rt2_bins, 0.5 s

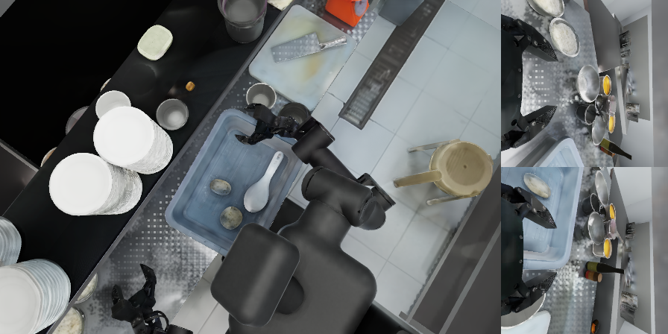R 371 -338 168, 78 22 -58, 27 -96 0, 103. L 383 331 174, 79 -22 -57, -29 -96 -4, 103. Camera 149 -95 1260, 8 -12 -99, -83 -56 0

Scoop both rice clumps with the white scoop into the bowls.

0 99 141 129 114 140 176 22 105 98 130 127 140 141 14
